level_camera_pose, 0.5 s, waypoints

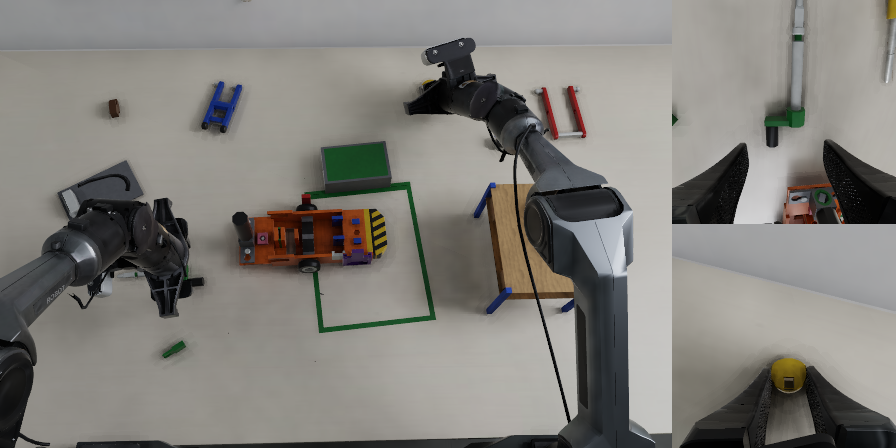R 176 834 637, -27 69 67, 93 0 37, 30. L -227 794 281, 7 99 12, -13 -11 98, 63. Camera 850, 0 91 41, 100 0 0
R544709409473569567593500537030 L443698320507599512487489598063

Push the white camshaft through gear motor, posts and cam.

R544708409473569567593500537000 L443699320508599512487489599063
